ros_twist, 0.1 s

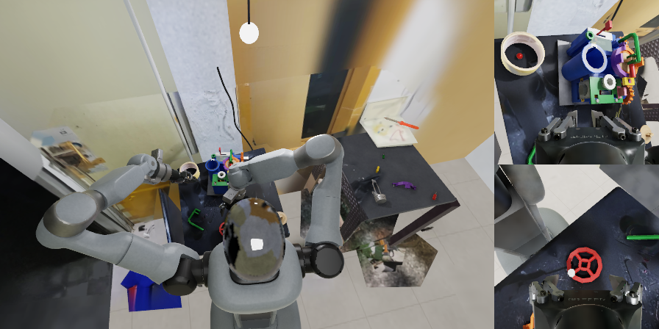R 278 86 67, -28 24 -93, 59 81 3, 83. L 436 231 195, 22 -50 -84, -10 -87 49, 24. Camera -173 16 1247, 54 -3 -84, -8 -100 -2

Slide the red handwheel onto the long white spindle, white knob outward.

right_twist: {linear: {x: -0.014, y: 0.026, z: -0.011}, angular: {x: -0.05, y: -0.07, z: 0.11}}
right_gripper: {position: 0.083}
left_twist: {linear: {x: 0.000, y: 0.000, z: 0.000}, angular: {x: 0.00, y: 0.00, z: 0.00}}
left_gripper: {position: 0.025}
